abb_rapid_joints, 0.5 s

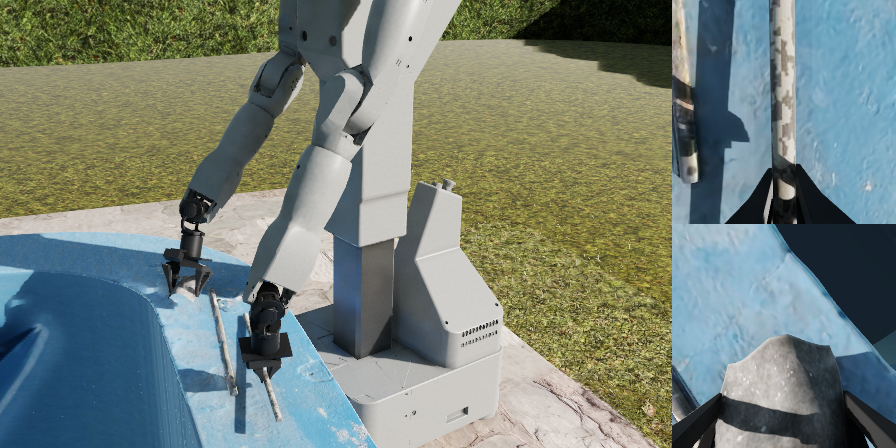R joints 0 -18 26 49 3 -14 20, 409 -227 46, 34 26 -90, 62 -79 0, 70. L joints 32 12 -83 -7 -15 -30 33, 435 238 33, -11 -27 -96, -93 36 1, 13. Torso joints -258. Base. Camera 1107 1472 884, -53 -77 -34, -82 57 0
T_ROB_R: MoveAbsJ [-0.5,-18.2,26.0,49.5,2.7,-14.4,20.0], vmax, fine, tool0;
T_ROB_R: g_MoveTo 70.2;
T_ROB_L: MoveAbsJ [32.0,11.6,-83.5,-6.6,-15.3,-30.2,33.4], vmax, fine, tool0;
T_ROB_L: g_MoveTo 12.6;
Set_torso [-258.5];
Set_base [0.0,0.0,0.0];

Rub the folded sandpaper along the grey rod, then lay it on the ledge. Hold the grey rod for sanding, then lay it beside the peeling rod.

T_ROB_R: MoveAbsJ [-0.9,-17.9,25.8,49.4,2.7,-15.2,20.0], vmax, fine, tool0;
T_ROB_R: g_MoveTo 64.3;
T_ROB_L: MoveAbsJ [32.3,12.0,-83.0,-7.1,-14.9,-31.5,34.2], vmax, fine, tool0;
T_ROB_L: g_MoveTo 0.0;
Set_torso [-273.9];
Set_base [-0.2,-0.2,0.0];
